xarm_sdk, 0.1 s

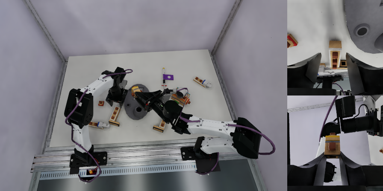R 232 15 279, 80 60 2, -7 12 -99, 31. L 305 153 52, 3 -1 -100, -32 -95 0, 59. Camera -179 4 974, 50 -2 -86, -6 -100 -1
right.set_servo_cartesian([232.1, 14.7, 279.2, -89.1, 8.1, -52.8])
right.set_gripper_position(280)
left.set_servo_cartesian([304.5, 153.0, 52.3, 179.8, -1.9, -18.8])
left.set_gripper_position(530)

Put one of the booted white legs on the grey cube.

right.set_servo_cartesian([232.1, 14.7, 279.2, -89.1, 8.2, -52.8])
right.set_gripper_position(0)
left.set_servo_cartesian([300.8, 152.3, 26.3, 179.9, 0.1, -19.3])
left.set_gripper_position(537)
